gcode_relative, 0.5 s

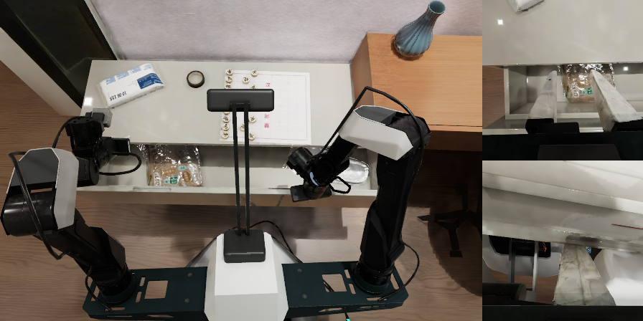R 165 -206 273, -8 -1 -100, 12 -99 0, 0. L 331 343 413, 64 -4 -76, -6 -100 -1, 40. Camera -27 -2 1230, 32 0 -95, -4 -100 -1

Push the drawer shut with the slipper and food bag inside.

T1 G91 G1 X70.6 Y-3.6 Z0.7 A0.6 B-6.8 C-0.2 S0.0
T2 G91 G1 X0.0 Y0.0 Z0.0 A0.0 B0.0 C0.0 S40.8
